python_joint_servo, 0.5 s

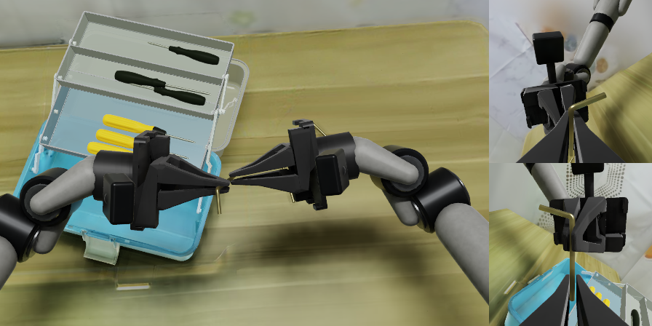R joints -25 29 -40 -70 31 -52 -72, 440 6 221, -16 99 -1, 86 14 50, 5. L joints -23 41 -39 -83 33 -54 -68, 420 30 248, -14 -99 1, -82 11 -56, 4. Camera 183 11 879, 38 -2 -92, -4 -100 0
right.servo_j([-0.443, 0.504, -0.697, -1.230, 0.542, -0.915, -1.257])
right.gripper.move(0.005)
left.servo_j([-0.397, 0.710, -0.676, -1.449, 0.567, -0.949, -1.182])
left.gripper.move(0.004)

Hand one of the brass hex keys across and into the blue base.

right.servo_j([-0.446, 0.504, -0.693, -1.230, 0.548, -0.913, -1.264])
right.gripper.move(0.020)
left.servo_j([-0.396, 0.709, -0.674, -1.448, 0.571, -0.948, -1.190])
left.gripper.move(0.000)
